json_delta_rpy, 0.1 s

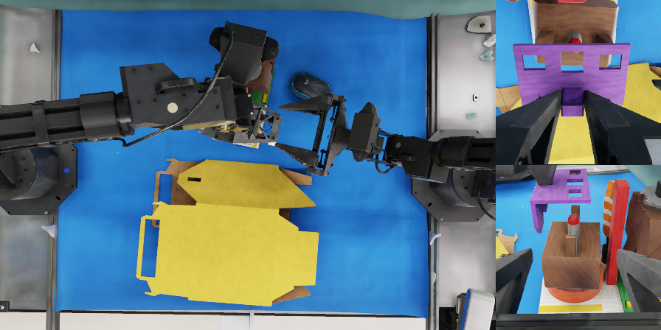R 89 -73 128, 21 97 -14, 98 -21 1, 64. L 81 22 175, 3 -1 -100, -21 -98 1, 15. Camera 3 -3 722, 2 0 -100, 2 -100 0

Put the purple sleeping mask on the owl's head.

{"right": {"grip": 1.00}, "left": {"position": {"x": -0.1, "y": -0.1, "z": -0.7}, "grip": 0.00}}
